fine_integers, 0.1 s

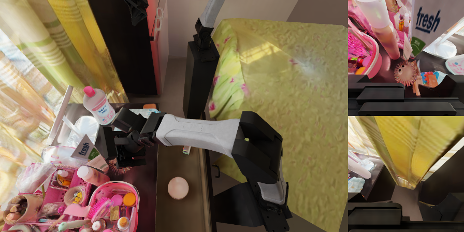R 335 -382 229, 73 1 -69, 1 -100 0, 74. L 433 144 58, 62 5 -78, 12 -99 3, 74. Camera 323 366 714, -10 -46 -88, -98 21 0
33519,-38154,22861,-28797,-212,-12436,7400,43337,14418,5813,-29498,-1951,-10395,7400

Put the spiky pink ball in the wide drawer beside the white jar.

33513,-38158,22836,-28812,-208,-12406,7400,43547,14416,5887,-29400,-1984,-10513,7400
